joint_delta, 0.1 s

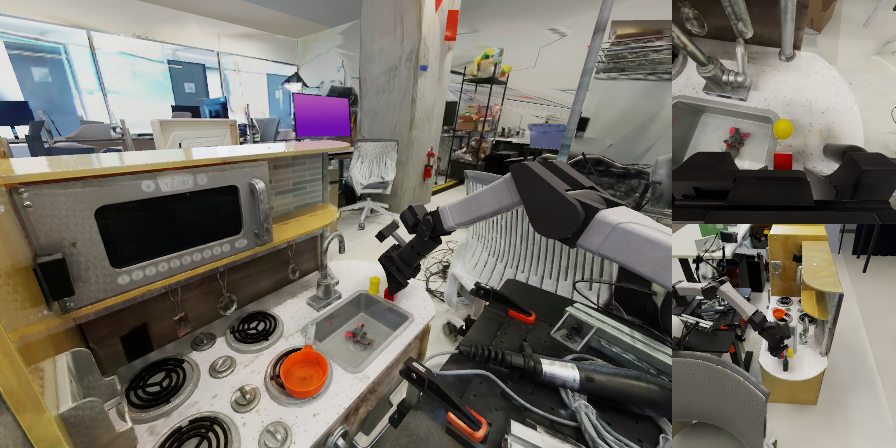R joints -20 169 132 -23 -19 -28, 577 -173 36, 56 13 -82, 22 -97 -1, 55. Camera 228 402 481, 67 -64 -36, -69 -73 2

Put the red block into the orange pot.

R509518524494512517499
